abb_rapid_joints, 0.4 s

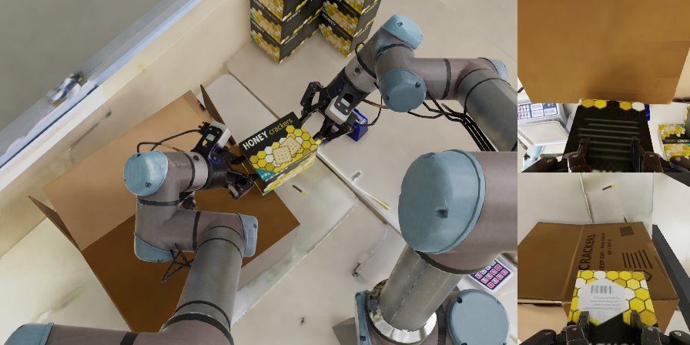R joints 64 -73 114 -107 -58 -130, 501 -244 497, -3 64 -77, -100 -5 -1, 45. L joints 60 -64 117 -166 -122 44, 491 -80 494, -3 -63 -77, 99 6 -9, 46. Camera 167 73 1574, 27 -15 -95, -49 -87 0
T_ROB_R: MoveAbsJ [64.0,-73.0,114.2,-107.3,-58.0,-129.7], vmax, fine, tool0;
T_ROB_R: g_MoveTo 45.4;
T_ROB_L: MoveAbsJ [59.5,-63.7,116.9,-166.2,-121.9,44.3], vmax, fine, tool0;
T_ROB_L: g_MoveTo 46.2;

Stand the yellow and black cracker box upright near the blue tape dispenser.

T_ROB_R: MoveAbsJ [60.1,-73.0,115.4,-107.6,-58.6,-130.8], vmax, fine, tool0;
T_ROB_L: MoveAbsJ [57.1,-60.9,113.4,-165.6,-122.5,44.8], vmax, fine, tool0;
T_ROB_L: g_MoveTo 45.4;
